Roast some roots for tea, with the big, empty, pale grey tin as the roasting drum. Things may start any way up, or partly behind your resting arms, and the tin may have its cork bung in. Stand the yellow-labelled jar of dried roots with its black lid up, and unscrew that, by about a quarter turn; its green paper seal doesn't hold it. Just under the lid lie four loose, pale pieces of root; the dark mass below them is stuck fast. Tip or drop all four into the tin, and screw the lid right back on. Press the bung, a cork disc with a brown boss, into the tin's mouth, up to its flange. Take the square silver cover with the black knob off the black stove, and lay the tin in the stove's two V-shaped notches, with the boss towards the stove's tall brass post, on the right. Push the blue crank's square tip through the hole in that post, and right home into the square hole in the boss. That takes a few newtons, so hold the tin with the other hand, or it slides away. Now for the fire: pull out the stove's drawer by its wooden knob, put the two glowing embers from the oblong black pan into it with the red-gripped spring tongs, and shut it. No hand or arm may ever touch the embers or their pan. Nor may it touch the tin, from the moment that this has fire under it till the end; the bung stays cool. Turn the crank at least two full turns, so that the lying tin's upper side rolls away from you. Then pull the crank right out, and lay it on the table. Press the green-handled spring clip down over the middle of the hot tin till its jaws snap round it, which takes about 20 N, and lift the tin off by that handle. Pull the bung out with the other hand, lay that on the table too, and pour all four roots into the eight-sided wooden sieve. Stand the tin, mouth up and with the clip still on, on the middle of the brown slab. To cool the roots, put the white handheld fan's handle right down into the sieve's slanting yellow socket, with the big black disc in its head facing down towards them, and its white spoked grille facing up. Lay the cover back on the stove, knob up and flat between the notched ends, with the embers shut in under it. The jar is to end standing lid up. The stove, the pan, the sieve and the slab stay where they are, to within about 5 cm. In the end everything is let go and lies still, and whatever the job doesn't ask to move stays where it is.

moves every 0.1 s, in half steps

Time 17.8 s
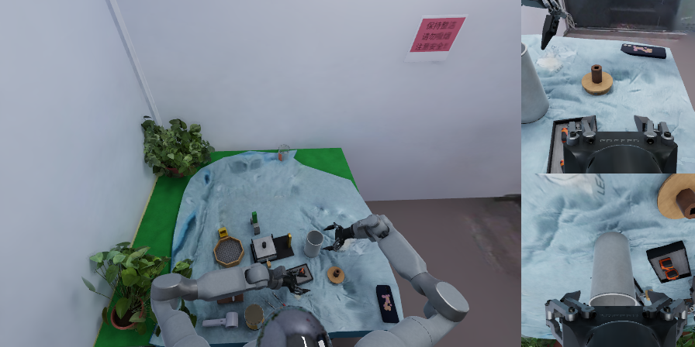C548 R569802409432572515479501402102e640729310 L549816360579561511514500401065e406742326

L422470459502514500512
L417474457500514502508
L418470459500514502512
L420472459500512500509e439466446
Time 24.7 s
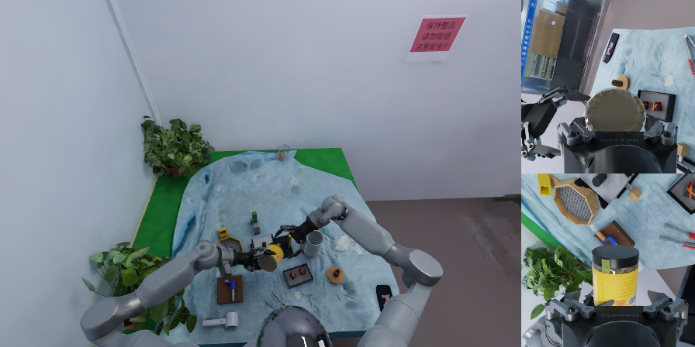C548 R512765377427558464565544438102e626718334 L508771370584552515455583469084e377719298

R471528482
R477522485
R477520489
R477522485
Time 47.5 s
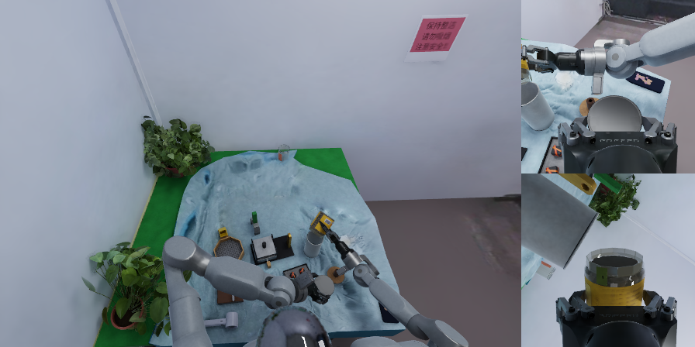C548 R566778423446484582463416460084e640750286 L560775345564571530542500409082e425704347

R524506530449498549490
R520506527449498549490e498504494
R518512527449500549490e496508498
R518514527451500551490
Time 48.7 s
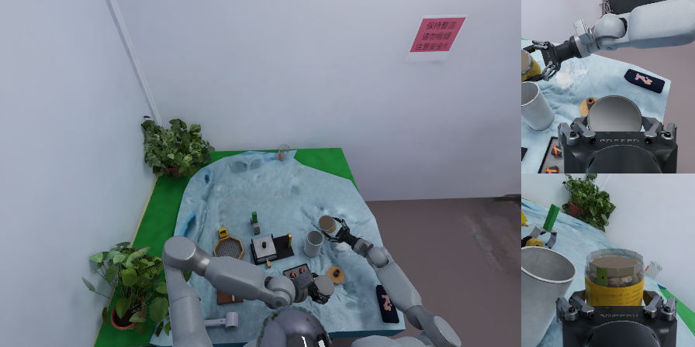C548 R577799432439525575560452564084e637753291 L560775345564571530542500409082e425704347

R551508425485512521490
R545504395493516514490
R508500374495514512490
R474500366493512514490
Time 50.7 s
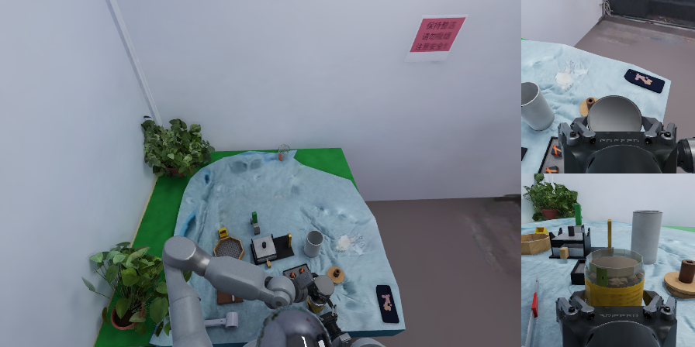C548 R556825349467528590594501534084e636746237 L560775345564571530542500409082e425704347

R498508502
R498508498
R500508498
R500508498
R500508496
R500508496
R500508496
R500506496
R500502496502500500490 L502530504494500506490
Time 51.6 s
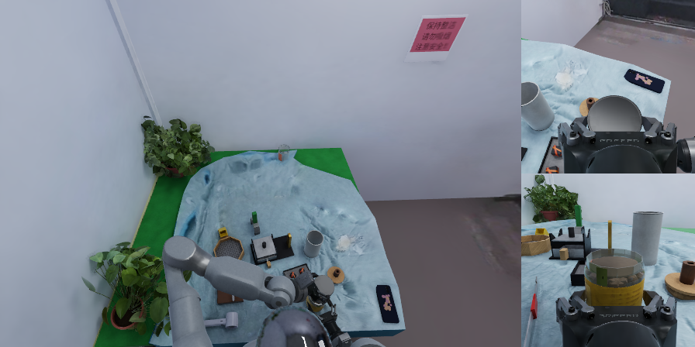C548 R556825349467527591594500534084e636747237 L560776345564571529542500409082e426704347

R500496496504500500490 L504560506487500509490
R500496496 L504554506490498507490
R498496498 L502554506487498509490e524496508
R498496500 L504564504485500511490e529494510
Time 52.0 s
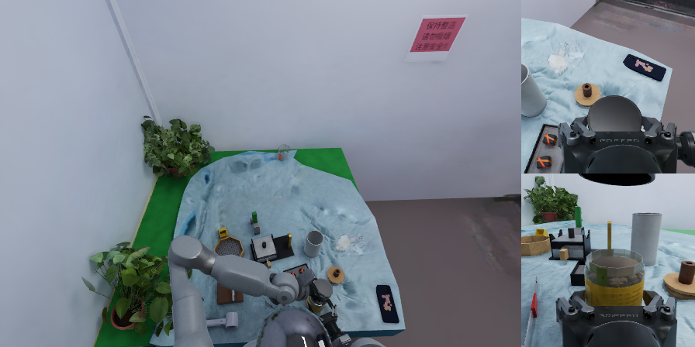C548 R556825348468526591594500534084e635747237 L561786345560577524542495409082e429706349

R498496500 L503548512492500507490
R498496500 L501552508490500507490
R498496500e493504492 L504568504485500509490
R498496502e493504490 L502554506490500507490e530498508
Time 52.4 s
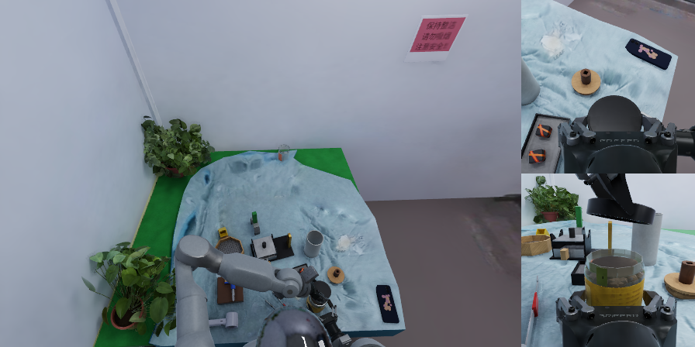C548 R556825348467526591594500534084e635747236 L561799347555582516542489410082e434708350

R498498502 L502542506494498506490e524492506
R498498502 L502542504
R498496502 L502540498
R500496502 L500532496
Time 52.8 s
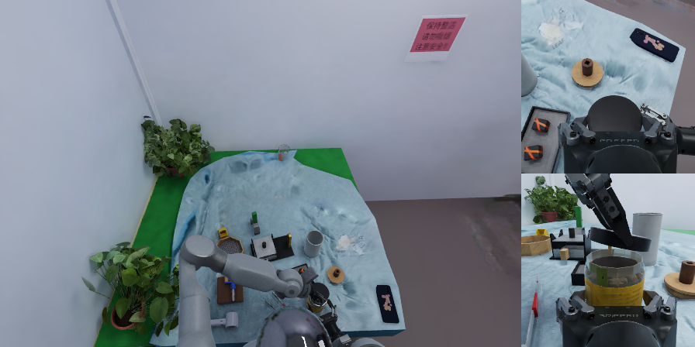C548 R556825348467526591594500534084e635747235 L561806348553583516544489411082e437709351

L504518498
R498498502 L502516496
R498498504 L501508492e506492502
R500496504 L497504488e504488502
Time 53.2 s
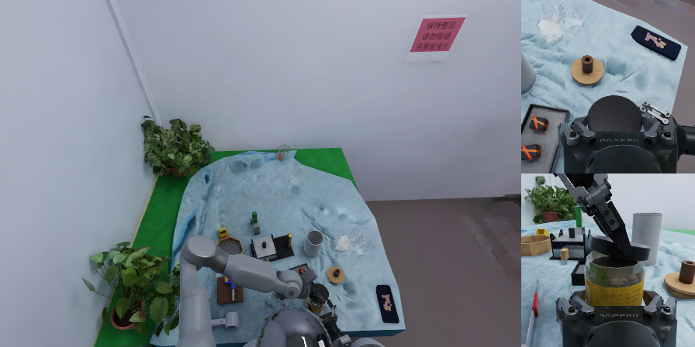C548 R556825348467526591594500534084e635747235 L561809348553583516544489411082e438710351

R500496502 L495500486
R498498502 L493502484502502498490
R498498504e493504492 L495504490508502495490
R500496504 L497506492513500491490
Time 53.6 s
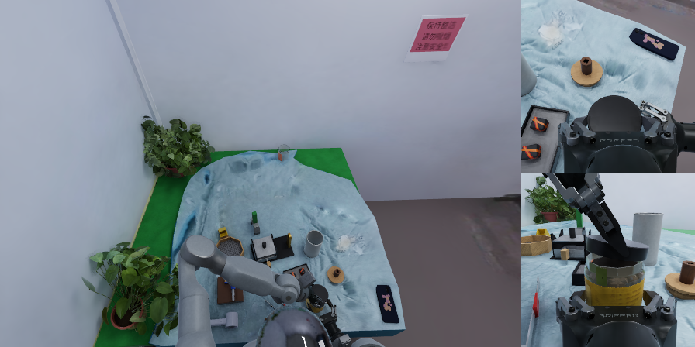C548 R556825348467526591594500534084e634747235 L560808347555581518543491410082e437709351

R502496502 L497508488515500487490
L497510488519502485490e473550488
L497512488517502489490e475550486
L497512486511500491490
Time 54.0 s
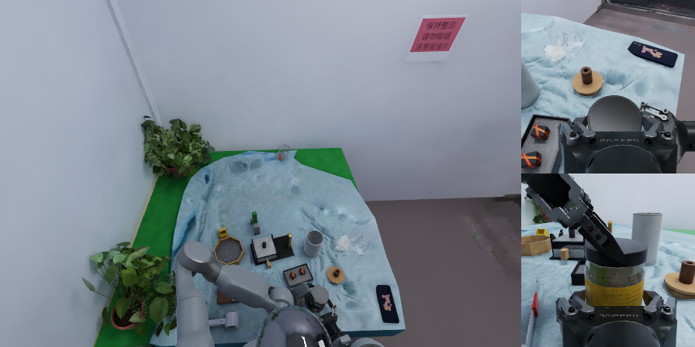C548 R556825348467526591594500534084e634747234 L561809346564571529541500409082e432718349

R498498502 L494512496506498496490
R496498502 L496512500
L500512502
L500516504e494520494
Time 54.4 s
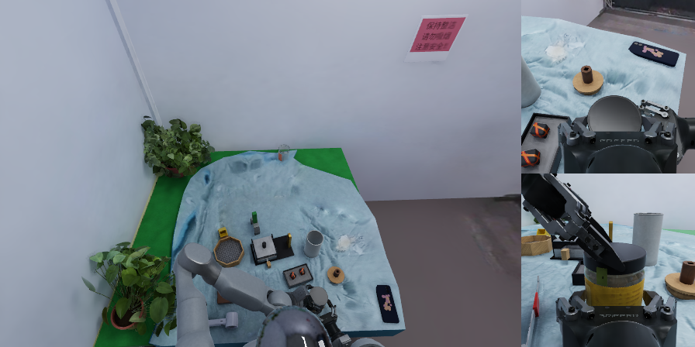C548 R556825348467526591594500534084e634747234 L560811345564570531542501409082e432720348

L500516504498500502490e492522494
Re493504492 L502512504
R500498502502490500490e508492504 L502508504498514500490
R498498498502478500490 L502506500498528500490
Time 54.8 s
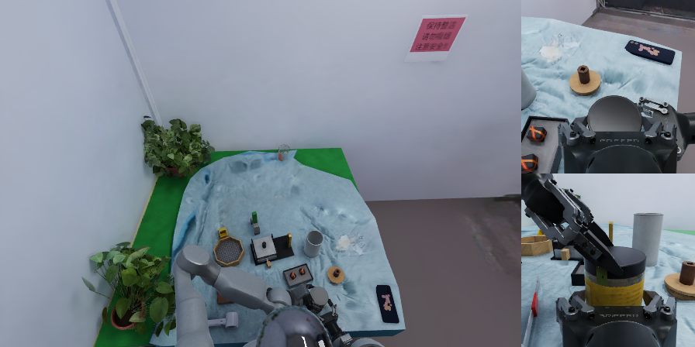C548 R557825349466526590594500535084e634747234 L561812346566570527538500408082e430721347

R494498498500470500490 L498506500500532502490
R494498498500470500490 L496508502500530502490e488482499
R494498498502472498490e522480527 L496508502500530502490e490486497
R496498500502472498490e515486521 L498506502500530502490
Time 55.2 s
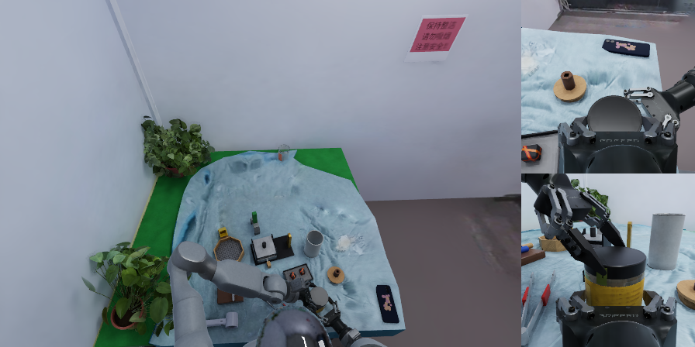C548 R556825348446526580583500556084e641741242 L561812345571570509512500401082e428715347

R496498500500472500490 L498506502500532502490
R498498500500472500490 L498506502500532502490
R498498500502484498490 L498506504502516502490
Re498502500 L498506506e498508500
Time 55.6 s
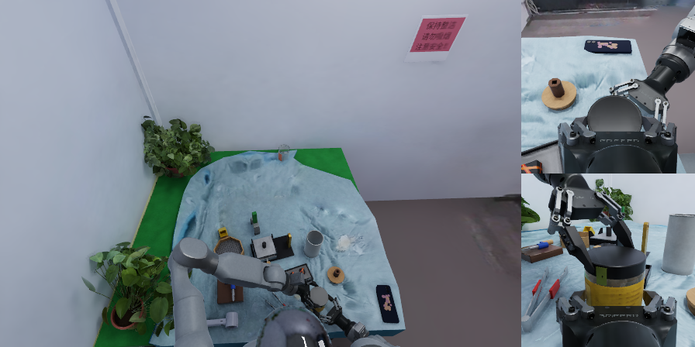C548 R555825348435526572574500567084e643739247 L561812345571570497496500400082e430711348

L498506502e496512498
L498506502
R498498500 L498506502
R498498500 L498506502
R498498500 L498506502
R496498500 L498506502
R496498500 L496506502
R498498500 L496504502
R496498498500486500490 L498502500500516502490
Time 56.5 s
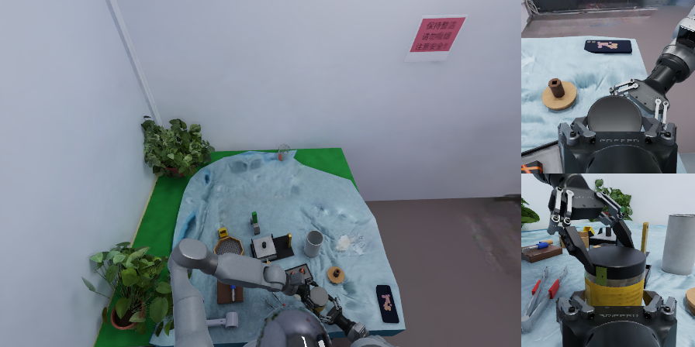C548 R555825347434526571573500568084e643739246 L561812344571571495493500400082e430712348

R494498496500474500490 L498500498500530502490
R500498500502470500490 L500500504500534500490
R500498502502470500490e501510518 L500500504500534500490e524498508
R502498504502472498490e495518514 L500500506502536500490e526506506
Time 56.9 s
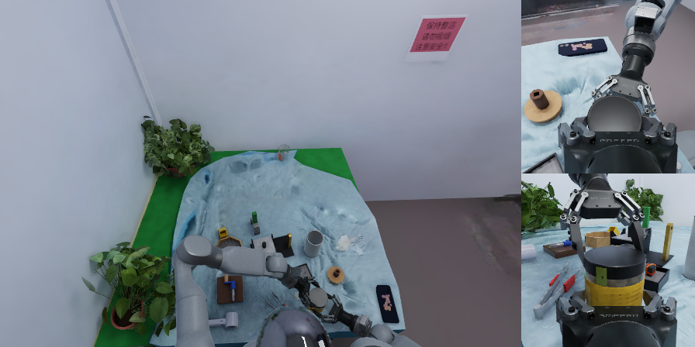C548 R554825346420526554556500583084e644740252 L560812343567571477468500405082e434709350

R504498506502472498490 L503500508500534500490
R504498506502472500490 L503500508500534500490
R504498504502470500490 L502500506502536500490
R502500504500484500490 L500502506502520500490e520516503
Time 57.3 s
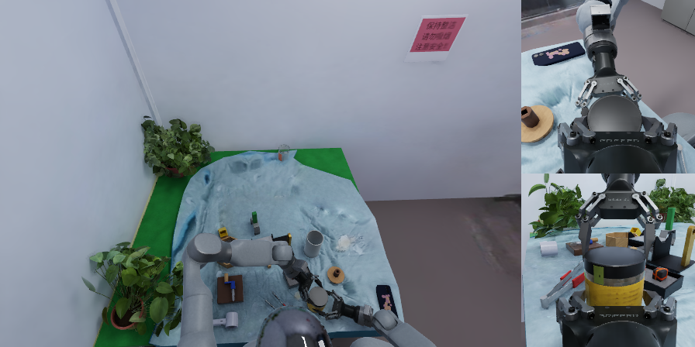C548 R554825346411525539540500591084e644743256 L560812343560571463447500415083e442709352

Re494512498 L502500504502506500490e500518498
R498502496e495508492 L500500496
L500500496
L502500496
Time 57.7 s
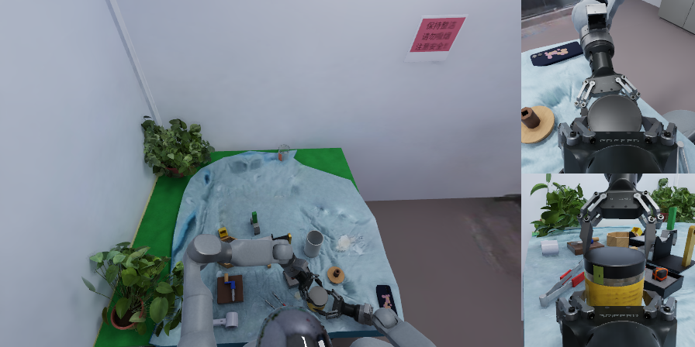C548 R555825347411526538539500592084e643745256 L560813344559571462445500416083e441711351

hold
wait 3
R498502498500498500519 L500502498500502500520
R500504498500498500519 L500504498500502500520
R500504502500500498516 L500502500500500500517
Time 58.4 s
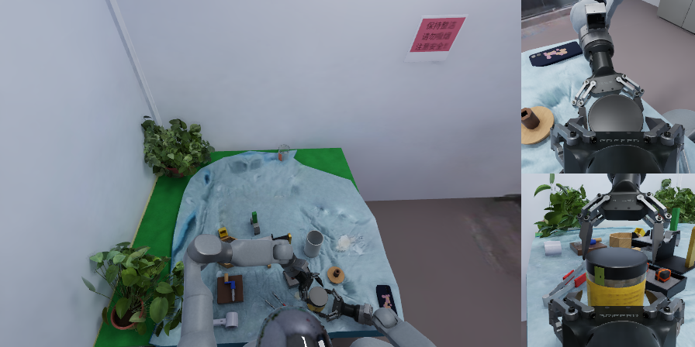C548 R554825346410525536537500593099e643744256 L560813344559571461445501417098e441711351

R504504504500502498506 L500500498498500500506e494510498
R535494490e507484486 L479476513e472498494
R568486476e515462481 L458452529
R589490490496502494500 L444456557504496502500
